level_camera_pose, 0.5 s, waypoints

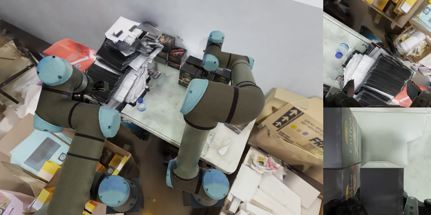R 267 908 746, 0 100 0, -49 0 -87, 60. L -284 632 457, -4 89 45, -100 -2 -7, 87. Camera 1041, 0 86 51, 100 0 0
R567727436500600500451500413060 L429658364496589545400498493087

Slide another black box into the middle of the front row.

R567727438500600500450500413060
